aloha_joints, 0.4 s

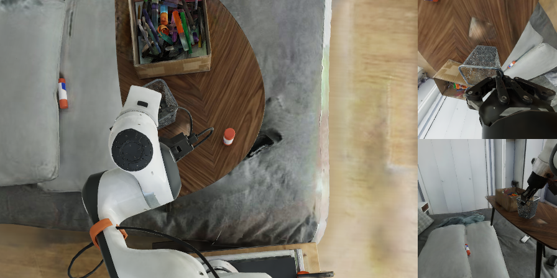R joints 5 -30 16 -156 7 154 -9, 448 160 116, 42 9 -91, -41 90 -10, 5. Camera 186 17 1131, 18 -2 -98, -9 -100 1
[0.091, -0.524, 0.284, -2.716, 0.127, 2.682, -0.163, 0.06]

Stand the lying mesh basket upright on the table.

[0.121, -0.595, 0.256, -2.836, 0.158, 2.819, -0.178, 0.00]
